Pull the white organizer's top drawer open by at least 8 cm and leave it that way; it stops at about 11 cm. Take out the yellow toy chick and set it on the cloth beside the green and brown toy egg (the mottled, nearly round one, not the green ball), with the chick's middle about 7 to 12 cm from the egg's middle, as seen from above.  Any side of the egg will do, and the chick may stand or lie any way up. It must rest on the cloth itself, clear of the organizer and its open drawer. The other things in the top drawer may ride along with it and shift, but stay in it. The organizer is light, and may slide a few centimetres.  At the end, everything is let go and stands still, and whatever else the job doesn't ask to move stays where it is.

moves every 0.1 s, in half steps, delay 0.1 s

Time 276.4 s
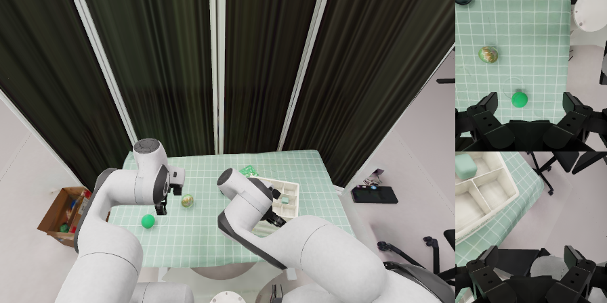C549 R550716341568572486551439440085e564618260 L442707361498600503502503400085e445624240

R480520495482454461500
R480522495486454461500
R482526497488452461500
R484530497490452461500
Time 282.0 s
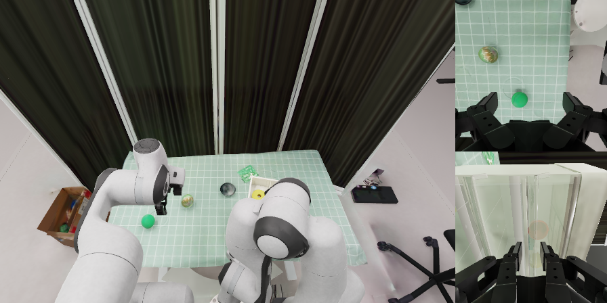C549 R542748358551498586500400498025e532634315 L442707361498600503502503400085e445624240

R504496504
R502496502
hold
hold
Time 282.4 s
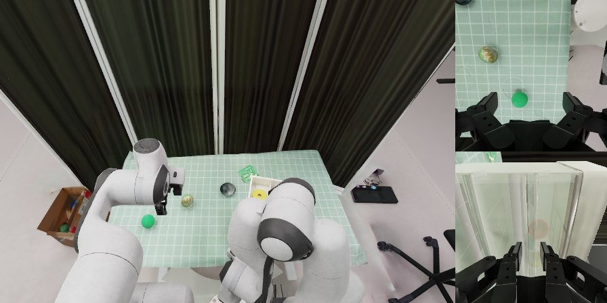C549 R543748358551500586500400500025e534632313 L442707361498600503502503400085e445624240

hold
R498502500500500500475
R498502500500500500475
R498502500500500500478
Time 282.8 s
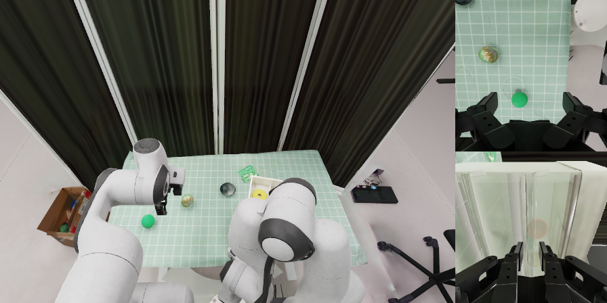C549 R543748358551500586500400500014e534632313 L442707361498600503502503400085e445624240

R498500500500500500487
R498500500502500500490
R498500500502500500490
R498500500502500500490
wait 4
R495500484
R492500467
R487500439
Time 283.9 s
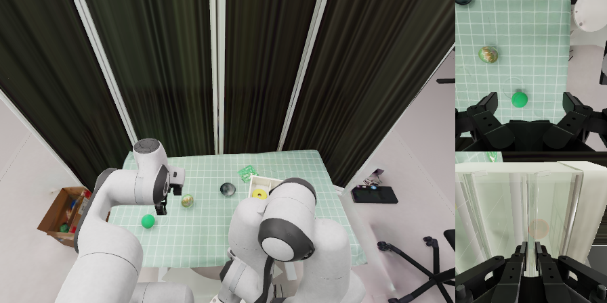C549 R543748358551501586500400501011e534632313 L442707361498600503502503400085e445624240

R483498413
R482498399
R481500401
R485500417
